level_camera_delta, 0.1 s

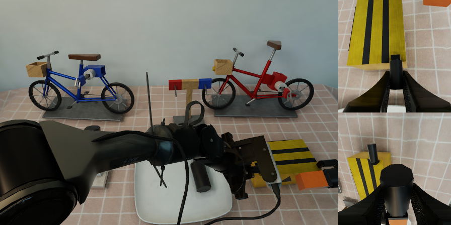R 347 404 210, -12 95 27, 6 28 -96, 36. L 176 474 262, 63 76 19, 6 20 -98, 17. Camera 541, -2 72 70, 100 2 0

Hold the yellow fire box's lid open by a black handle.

R500500500500500500464 L503496502500499498483
